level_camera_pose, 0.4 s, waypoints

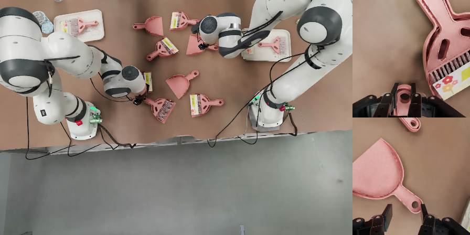R 192 1070 677, 18 92 35, 81 -34 48, 50. L -199 1145 367, 0 100 0, 48 0 88, 24. Camera 1161, -1 98 22, 100 1 0
R548768419518592535581466548050 L450786342500600500548500588024

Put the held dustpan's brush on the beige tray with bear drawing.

R511774387497592540568473568050 L450786342500600500548500588000
